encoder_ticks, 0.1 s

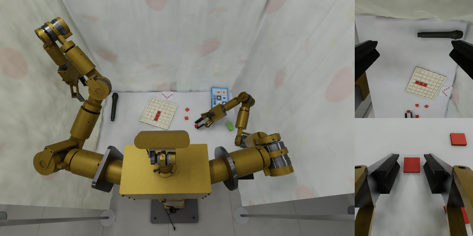R joints -75 79 121 -87 47 122 -101, 372 -190 22, -17 69 -70, 97 24 0, 35. L joints -35 108 -152 -64 114 134 -40, 404 467 392, 0 3 -100, 100 2 0, 91. Camera -200 -48 1248, 46 0 -89, -1 -100 -1
1191,2947,3425,1057,2582,3438,897,35,1653,3273,319,1318,3347,3574,1588,91

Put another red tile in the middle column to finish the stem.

1189,2940,3416,1063,2594,3430,901,36,1653,3273,319,1318,3347,3574,1588,91
